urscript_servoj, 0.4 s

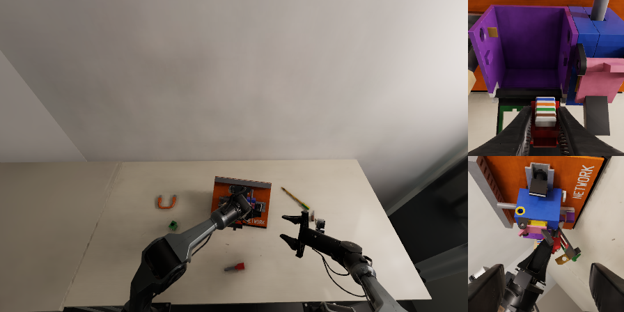R joints -8 70 -24 87 52 1, 265 -177 183, 57 69 -43, -67 9 -74, 70. L joints -48 115 -93 12 59 -44, 340 -12 138, 34 -5 -94, -14 -99 0, 22. Camera -52 34 926, 67 -2 -74, -1 -100 2
servoj([-0.1394, 1.2164, -0.4162, 1.5207, 0.9155, 0.0228]) # right
rq_move(76) # right
servoj([-0.8296, 2.0004, -1.6311, 0.2030, 1.0292, -0.7692]) # left
rq_move(200) # left

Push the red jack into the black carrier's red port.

rq_move(75) # right
servoj([-0.8309, 2.0030, -1.6210, 0.2059, 1.0226, -0.7803]) # left
rq_move(255) # left
